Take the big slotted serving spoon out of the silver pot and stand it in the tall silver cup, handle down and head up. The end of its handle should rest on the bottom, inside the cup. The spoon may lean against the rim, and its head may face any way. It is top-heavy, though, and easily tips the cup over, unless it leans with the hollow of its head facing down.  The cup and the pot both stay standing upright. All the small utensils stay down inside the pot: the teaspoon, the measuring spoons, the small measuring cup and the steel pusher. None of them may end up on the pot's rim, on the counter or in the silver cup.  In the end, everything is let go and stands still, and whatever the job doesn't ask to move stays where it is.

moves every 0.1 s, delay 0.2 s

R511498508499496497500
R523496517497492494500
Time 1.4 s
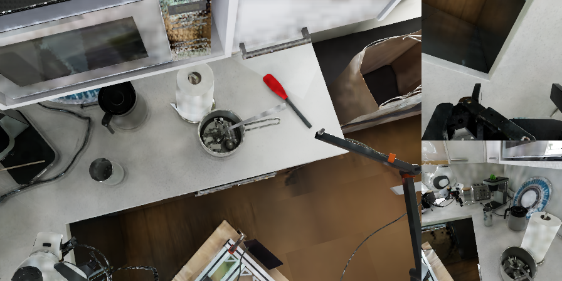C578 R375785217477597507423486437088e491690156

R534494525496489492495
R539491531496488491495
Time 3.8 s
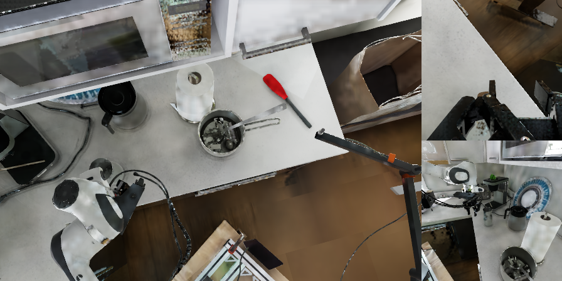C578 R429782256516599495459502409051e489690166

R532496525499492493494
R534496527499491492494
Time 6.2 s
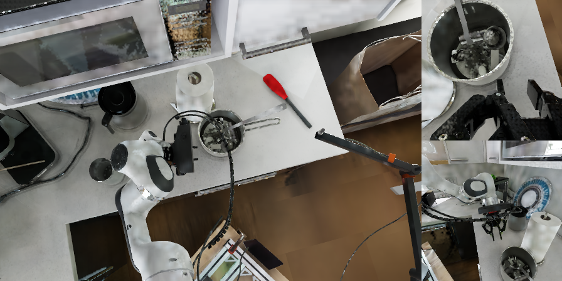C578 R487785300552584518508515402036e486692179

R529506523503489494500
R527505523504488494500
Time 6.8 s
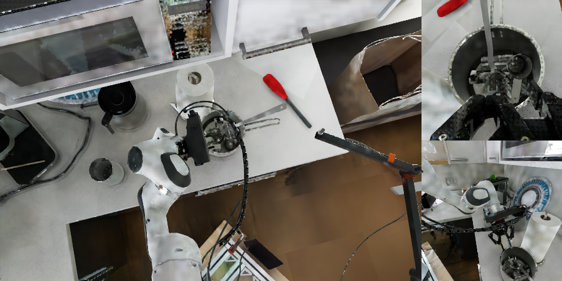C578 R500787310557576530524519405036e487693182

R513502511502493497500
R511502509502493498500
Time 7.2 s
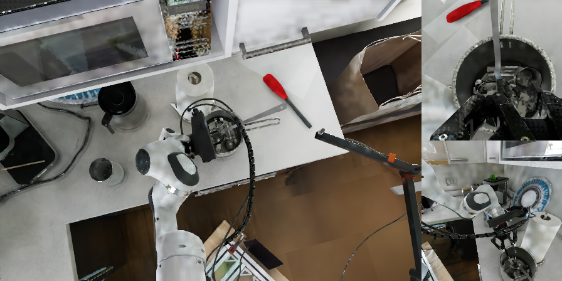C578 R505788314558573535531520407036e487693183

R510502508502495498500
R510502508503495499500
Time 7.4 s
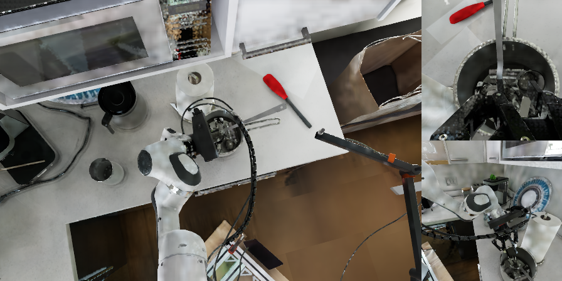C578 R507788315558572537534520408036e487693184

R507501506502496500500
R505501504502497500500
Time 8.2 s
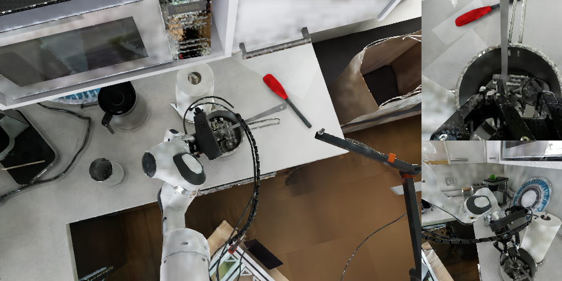C578 R509789317558571541538521410036e488694184

hold
hold
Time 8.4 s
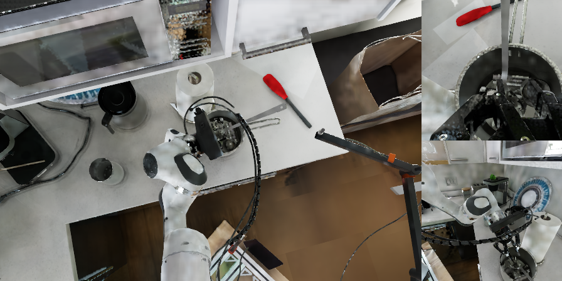C578 R509789317558570541538521410036e488694184

hold
hold
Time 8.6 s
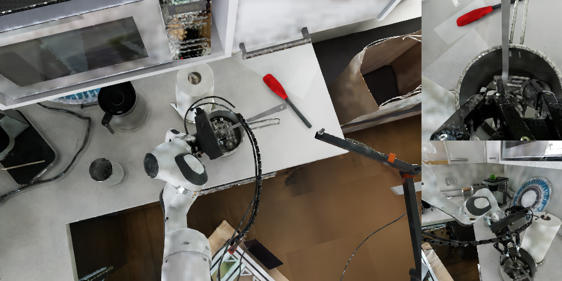C578 R509789317558570541539521410036e488694184

hold
hold
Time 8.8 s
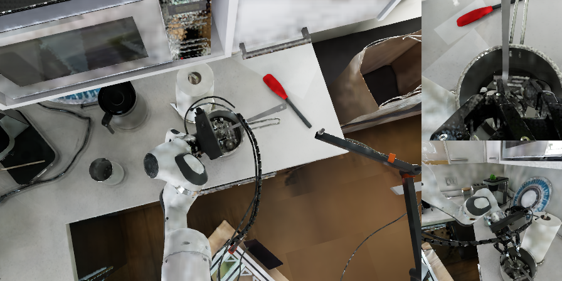C578 R509789317558570542538522410036e488694184

R504504502
R508509506
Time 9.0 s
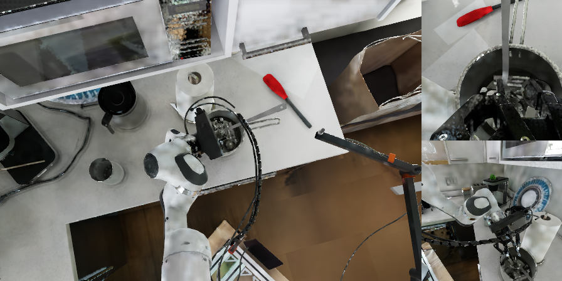C578 R509789317558570542538522410036e488694184

R515518513
R520524518500499500500
R518523518
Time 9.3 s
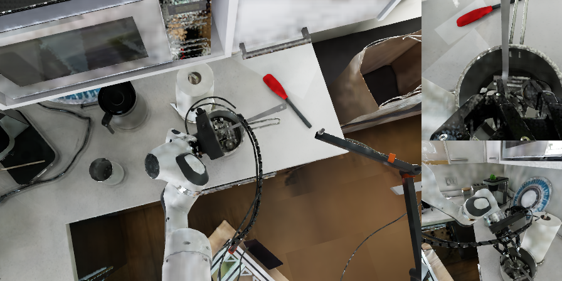C578 R510789318557571542538522410036e488694185

R517522519
R514518520
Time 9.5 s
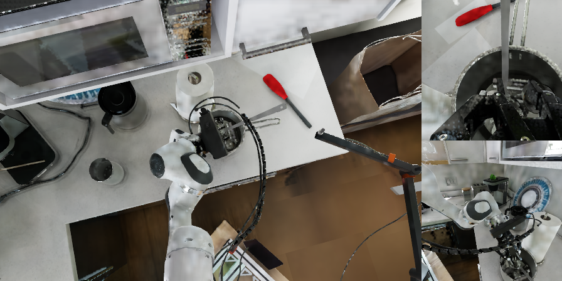C578 R513793319556571542539523411036e488694187

R512514521
R509510519
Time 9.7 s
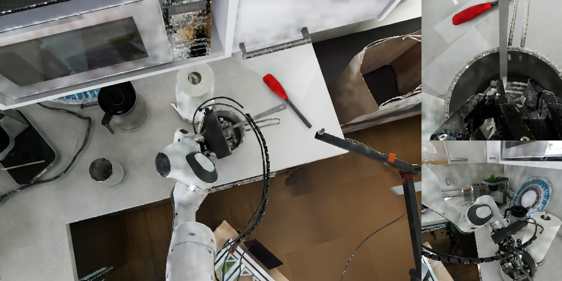C578 R516797320556572542539522411036e488695189

R508508518
R507507517
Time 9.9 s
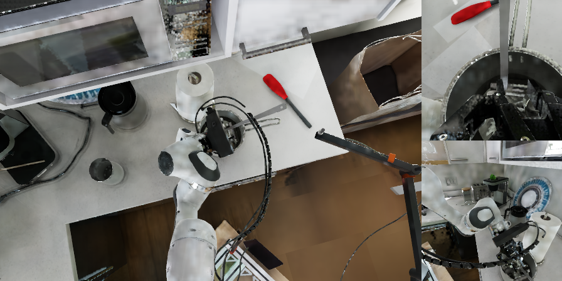C578 R517798321556572542539522411036e487696191

R508507516
R508507516
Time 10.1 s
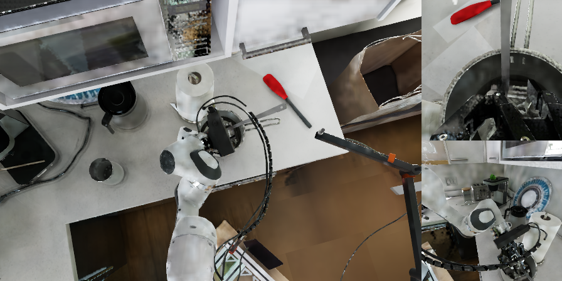C578 R518799322556572542539522411036e487697192

R508508516
R508508516
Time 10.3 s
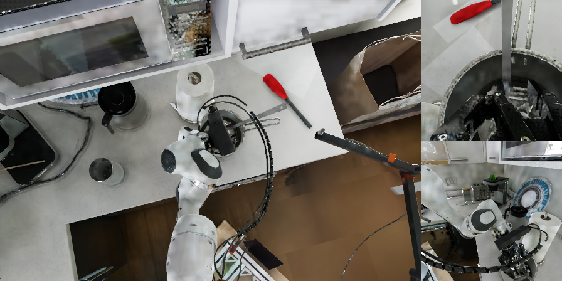C578 R518800322556572542539522411036e487697193

R507506515
R505504514
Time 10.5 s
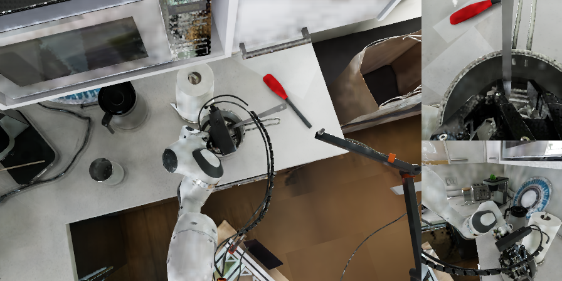C578 R519802323556572542539522411036e486698195

R504502513
R503501512
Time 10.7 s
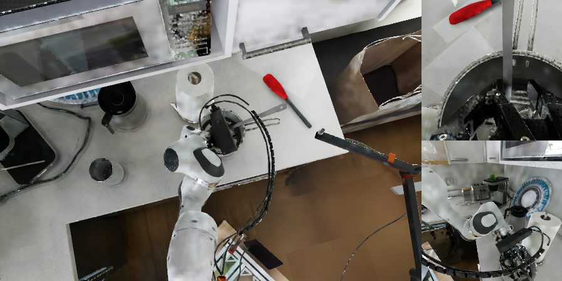C578 R520802324556572542539522411036e486698196

R503501511
R503501510
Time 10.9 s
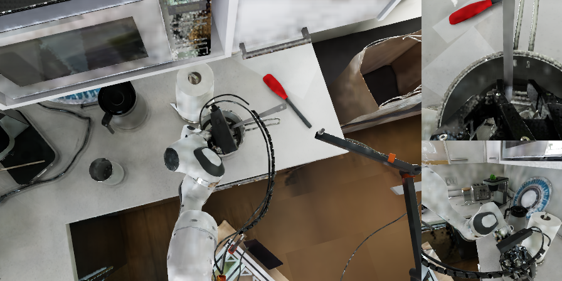C578 R520802324556571542539522411036e486698196

R502502507
R501501504
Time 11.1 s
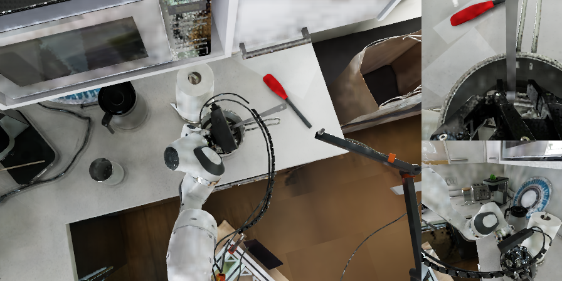C578 R520802326557571542539522411036e486699197

hold
hold
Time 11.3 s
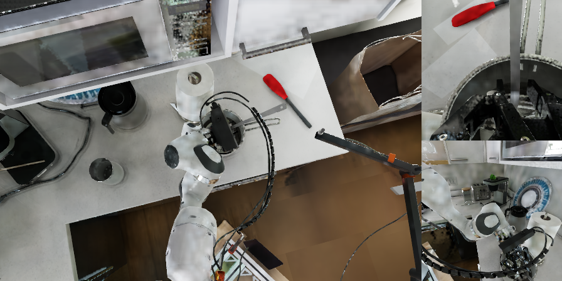C578 R521803327557570542539522411036e485699198

R500499498
R500499498
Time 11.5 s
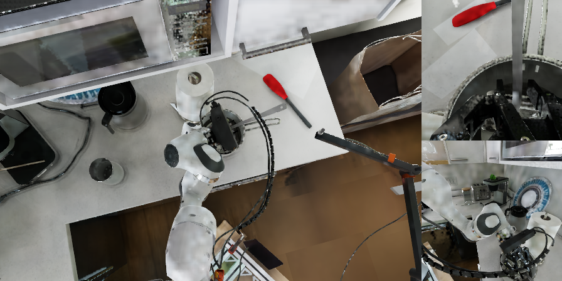C578 R521803327557570542539522411036e485700199

R499499498
R499499498
R499499498
R499499498
R499499498
R499499498
R499499498500500500464
R499499498500500500464
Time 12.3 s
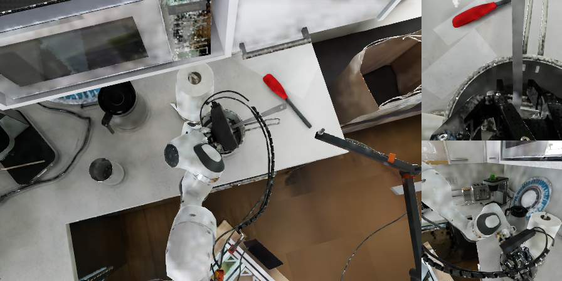C578 R521803327557570542539522411036e485700199

R499500498499500500466
R499500498499500500476
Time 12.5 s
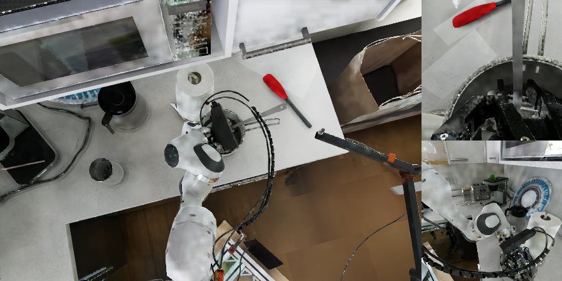C578 R521803327557570542539522411029e485700199

R499501498499500500486
R499501498499500500488
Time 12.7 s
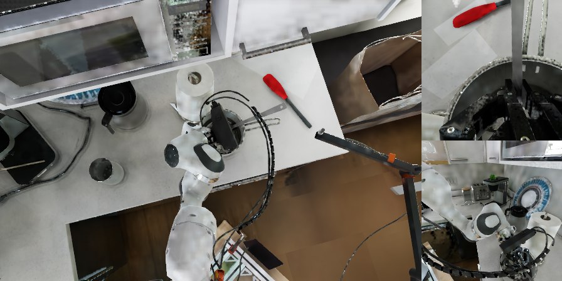C578 R521802327557570543539522411013e485700199

R499501498499500500488
R499501498499500500488
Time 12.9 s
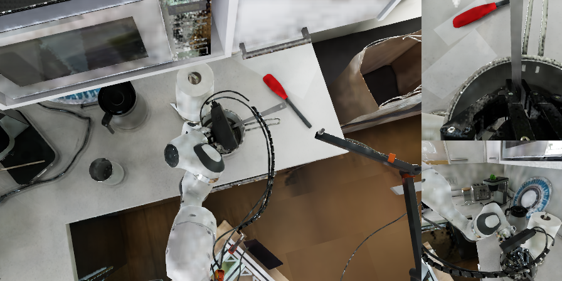C578 R521802327557570543539522411012e485700199

R499501498
R499501498
R499501498
R499501498
R499494498
R500488498
R504474499499500501490
R507461501499500503490
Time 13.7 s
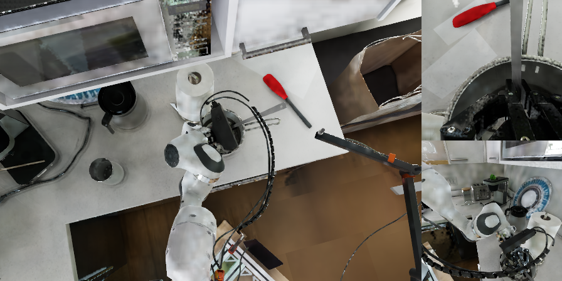C578 R521802327557571542539522411012e485699198

R513449504497499510490
R519442506495499516490
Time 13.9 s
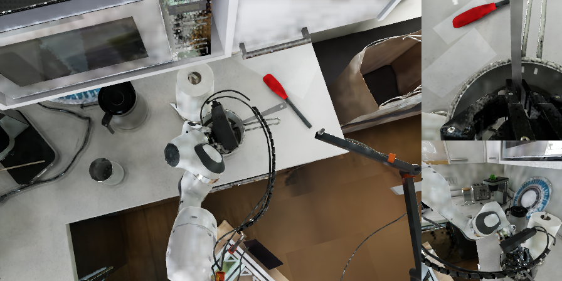C578 R521799327555572542538522410012e486698196

R519439507494499520490
R515441507493499521490
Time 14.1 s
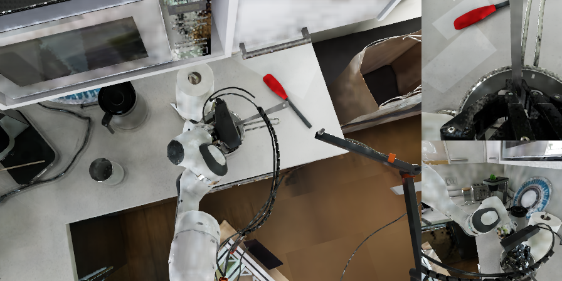C578 R522792327549578540536523410012e489697193

R500440503492498521490
R488439500492497522490
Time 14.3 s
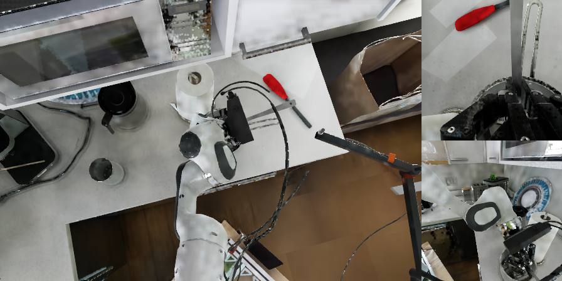C578 R525785326541583538534524409012e490696190

R473438494492497522490
R465437489492496522490
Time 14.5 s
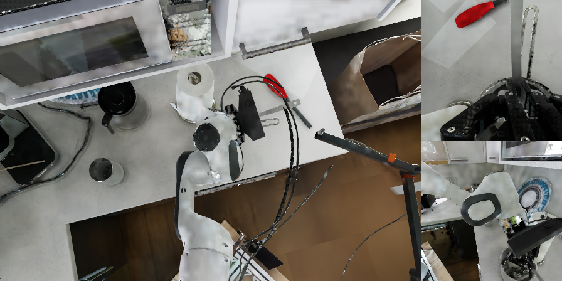C578 R525777326530589534531525408012e492695188

R457441484492496521490
R453444480492496521490
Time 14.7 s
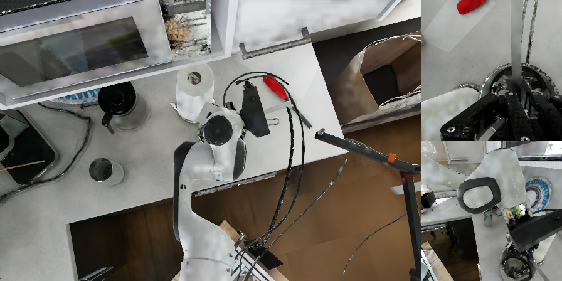C578 R520768323517594530529525408012e493694185

R451450478492497520490
R450454477492497519490
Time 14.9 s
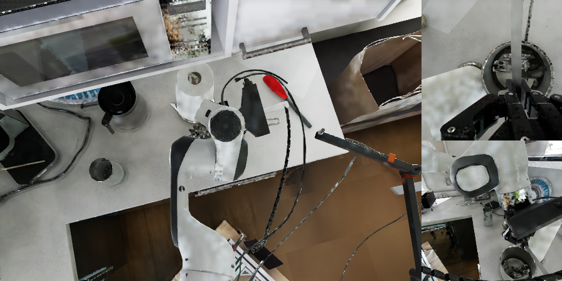C578 R512759320504596527528524407012e493693183

R455462480493498515490
R461469483494499512490
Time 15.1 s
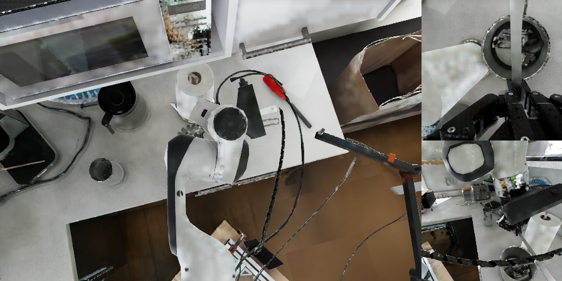C578 R503752315492597522526524407012e493693181

R465475485495499511490
R476483491496501508490
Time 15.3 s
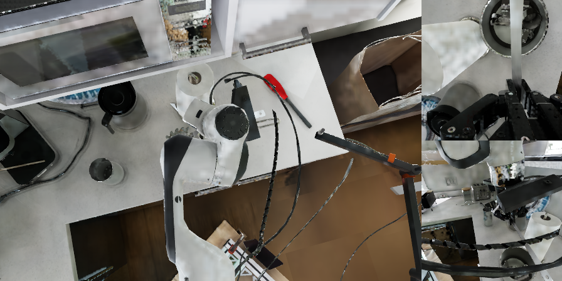C578 R493745310481597518527523406012e493692179

R476484491496502507490
R473483489495502508490
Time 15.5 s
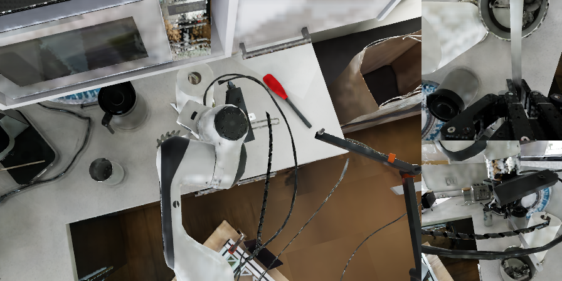C578 R489743307477596516527522406012e493692178

R467480486495502509490
R475483490496503507490
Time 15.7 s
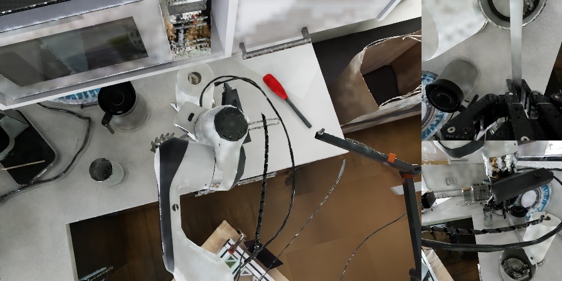C578 R483740304471595513527522406012e493692177

R474483489496503507490
R472484488495503508490
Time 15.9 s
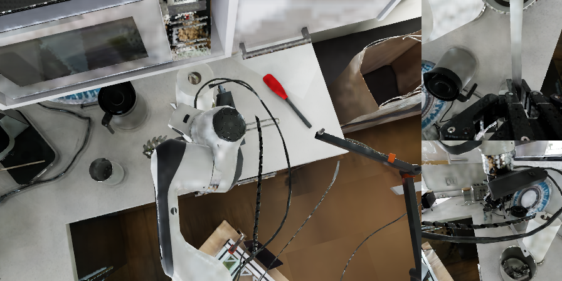C578 R478738302466593511527521406012e493691176

R467483485494503509490
R474487489495503507490
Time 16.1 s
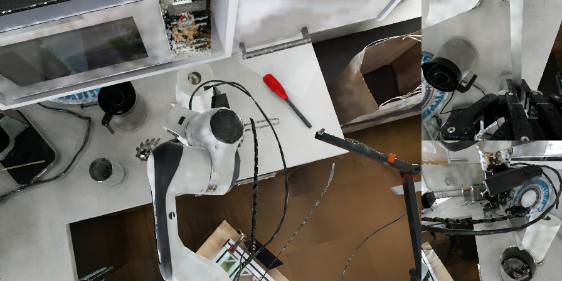C578 R473736299462592510526521406012e493691174

R473488488495503507490
R470489487495503508490
